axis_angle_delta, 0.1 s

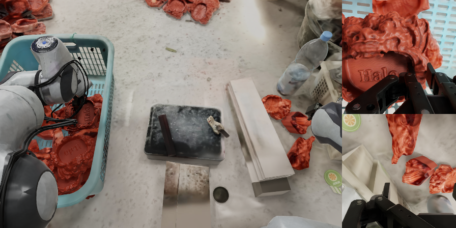R 318 -561 207, 17 -17 -97, 70 72 0, 88. L 662 236 141, 12 1 -99, 98 -14 12, 21. Camera 84 26 954, 47 -11 -88, -24 -97 0

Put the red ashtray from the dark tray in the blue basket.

right position: 0.0 0.0 0.0; rotation: -0.23 0.71 -0.66 0.1; gripper: 8.8
left position: 0.5 -0.2 -0.1; rotation: -0.92 0.05 -0.39 0.6; gripper: 0.0
